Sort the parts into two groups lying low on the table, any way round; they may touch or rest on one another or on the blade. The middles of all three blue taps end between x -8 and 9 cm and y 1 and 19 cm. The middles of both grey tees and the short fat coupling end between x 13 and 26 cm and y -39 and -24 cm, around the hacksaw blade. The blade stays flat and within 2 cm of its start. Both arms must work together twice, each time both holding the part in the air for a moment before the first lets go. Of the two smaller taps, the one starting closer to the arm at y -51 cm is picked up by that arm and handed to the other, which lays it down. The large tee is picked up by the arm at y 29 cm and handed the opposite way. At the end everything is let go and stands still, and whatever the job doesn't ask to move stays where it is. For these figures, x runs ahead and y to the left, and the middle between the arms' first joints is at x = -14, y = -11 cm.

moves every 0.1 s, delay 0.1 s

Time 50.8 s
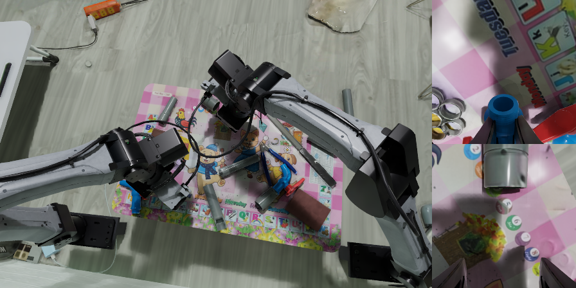C573 R501670321479596518562499579056 L455673277499600500437499422015

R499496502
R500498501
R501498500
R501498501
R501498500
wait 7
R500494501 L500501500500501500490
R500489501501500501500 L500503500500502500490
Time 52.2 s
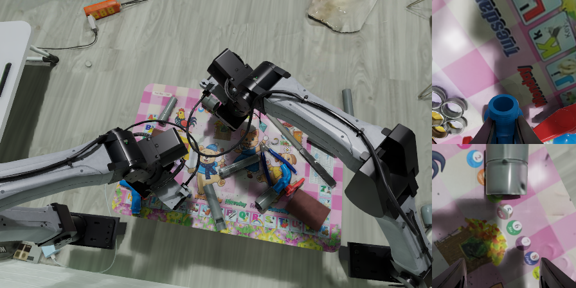C573 R500669321477596519562499579056 L455673277500600500437500422015

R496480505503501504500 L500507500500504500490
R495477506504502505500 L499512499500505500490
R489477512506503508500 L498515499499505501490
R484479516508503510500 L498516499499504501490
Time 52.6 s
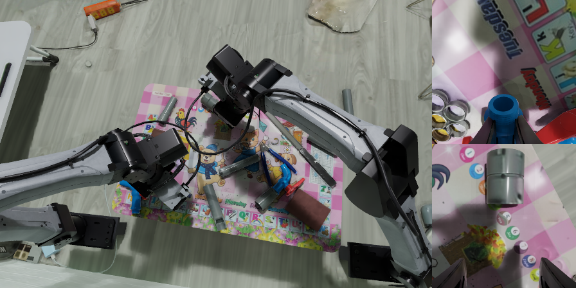C573 R499666323475594521563499578056 L455674277501600501436501423015

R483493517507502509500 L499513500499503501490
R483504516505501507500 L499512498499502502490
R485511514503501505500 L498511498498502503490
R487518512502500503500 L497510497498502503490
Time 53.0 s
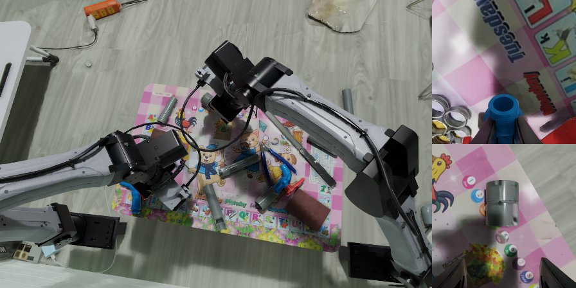C573 R495664327469591527564499577056 L456675278503600502434503425015

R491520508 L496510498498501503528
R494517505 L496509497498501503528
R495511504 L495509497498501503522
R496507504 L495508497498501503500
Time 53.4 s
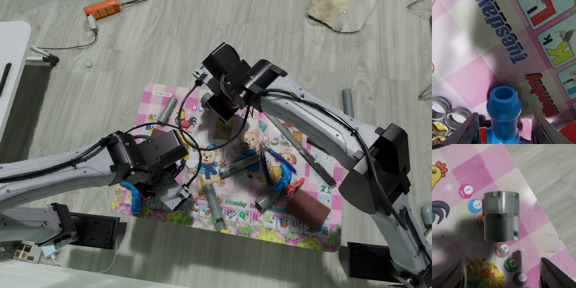C573 R493667328468591527564499577056 L456676278503600502434503425041

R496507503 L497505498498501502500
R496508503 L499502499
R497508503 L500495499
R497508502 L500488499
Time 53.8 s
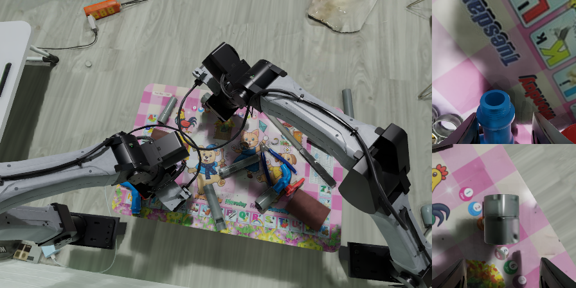C573 R493667329468590528564499577056 L455678277500600500433500425041

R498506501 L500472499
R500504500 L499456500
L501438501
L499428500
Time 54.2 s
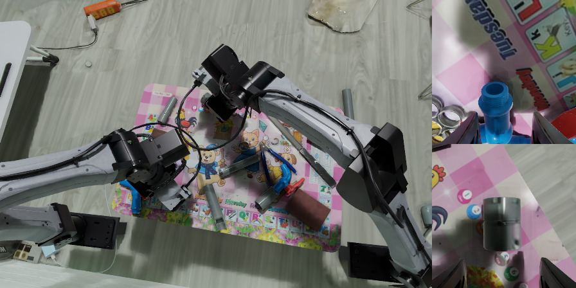C573 R492669329467590528564500577056 L455673278500600500433500426041

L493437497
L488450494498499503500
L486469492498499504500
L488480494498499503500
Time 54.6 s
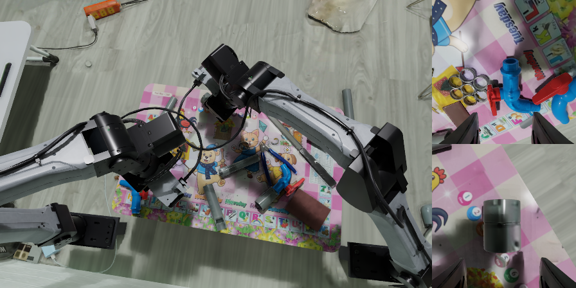C573 R492669329467590528564500577056 L457656279502600501433502426041

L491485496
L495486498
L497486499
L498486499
